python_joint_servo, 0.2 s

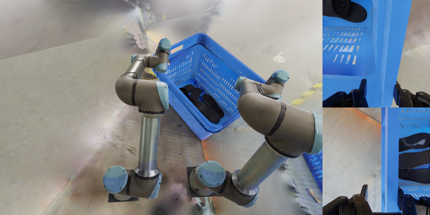R joints -120 -109 -107 -53 92 29, 422 -608 466, 4 3 -100, 85 52 5, 49. L joints -100 -138 -67 -43 104 -39, 836 0 477, 40 18 -90, -52 85 -7, 45. Camera -154 12 1458, 52 -2 -85, -5 -100 -1
right.servo_j([-2.095, -1.900, -1.870, -0.925, 1.611, 0.506])
right.gripper.move(0.049)
left.servo_j([-1.744, -2.412, -1.172, -0.746, 1.812, -0.681])
left.gripper.move(0.045)

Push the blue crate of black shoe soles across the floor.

right.servo_j([-2.104, -1.890, -1.885, -0.920, 1.611, 0.514])
right.gripper.move(0.048)
left.servo_j([-1.755, -2.427, -1.151, -0.740, 1.812, -0.673])
